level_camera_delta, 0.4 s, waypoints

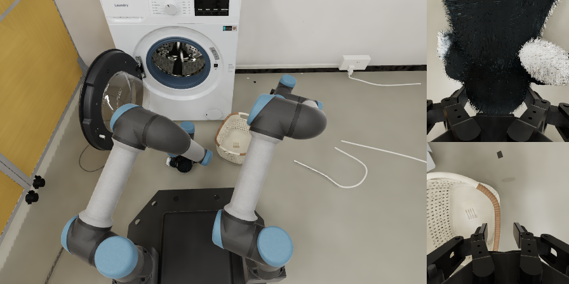R 305 1151 931, -19 98 -5, 93 16 -32, 38. L -163 1319 745, -12 98 -18, 97 16 20, 78. Camera 1388, 0 83 56, 100 0 0

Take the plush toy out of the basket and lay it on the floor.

R500500500500500500499 L499490501502500500460
